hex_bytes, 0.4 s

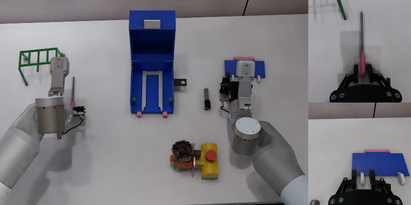R 233 1023 595, 4 41 91, 100 -1 -4, 26. L -231 1015 483, -3 88 47, 100 0 6, 18. Camera 1039, 0 89 45, 100 0 0

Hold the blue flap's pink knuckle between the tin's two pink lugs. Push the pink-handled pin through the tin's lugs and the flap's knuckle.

80380281A80A8117FDFFF80F7F980C7FB8127F2FFF
